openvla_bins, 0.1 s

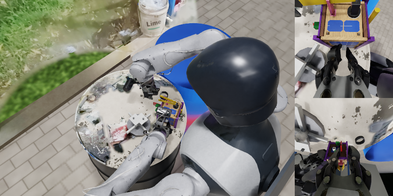R 23 -9 1284, 19 55 81, 34 -81 48, 23. L 93 127 1255, 27 -32 91, 94 30 -18, 11. Camera 1192, 0 -52 -86

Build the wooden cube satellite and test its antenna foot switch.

129 130 128 126 130 127 52 128 128 128 128 128 128 0
